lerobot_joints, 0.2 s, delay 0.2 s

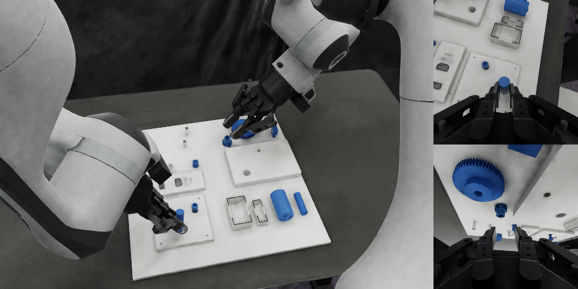R joints 1 35 -9 -111 56 110 -14, 543 -160 67, -16 75 -64, -97 -23 -3, 31. L joints -26 5 -7 -156 -86 156 78, 324 8 66, 1 -51 -86, -96 -24 13, 15. Camera -107 9 720, 67 -13 -73, -19 -98 0
{"right_j1.pos": 0.8, "right_j2.pos": 34.8, "right_j3.pos": -8.6, "right_j4.pos": -111.5, "right_j5.pos": 56.3, "right_j6.pos": 109.8, "right_j7.pos": -14.3, "right_grip.pos": 36, "left_j1.pos": -25.8, "left_j2.pos": 4.9, "left_j3.pos": -7.0, "left_j4.pos": -155.6, "left_j5.pos": -86.0, "left_j6.pos": 155.8, "left_j7.pos": 77.8, "left_grip.pos": 17}

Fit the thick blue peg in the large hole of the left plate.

{"right_j1.pos": 1.1, "right_j2.pos": 36.6, "right_j3.pos": -8.7, "right_j4.pos": -108.4, "right_j5.pos": 55.1, "right_j6.pos": 108.8, "right_j7.pos": -11.4, "right_grip.pos": 36, "left_j1.pos": -25.6, "left_j2.pos": 7.5, "left_j3.pos": -7.0, "left_j4.pos": -153.5, "left_j5.pos": -87.6, "left_j6.pos": 155.8, "left_j7.pos": 79.9, "left_grip.pos": 0}
